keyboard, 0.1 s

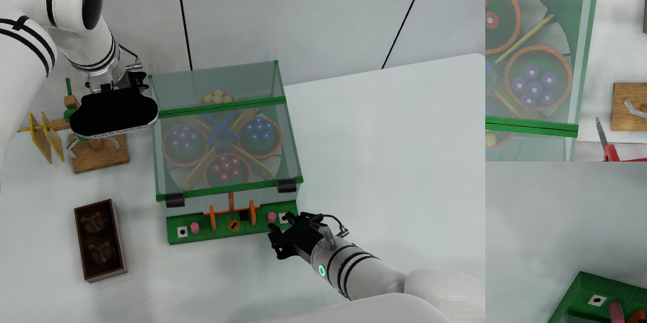R 65 705 221, -35 76 54, -84 0 -55, 26. L -188 626 409, -6 96 29, -98 1 -22, 7. Camera 782, 0 90 43, 100 0 0

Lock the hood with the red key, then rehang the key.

R> x1 L> a3 s1 x7
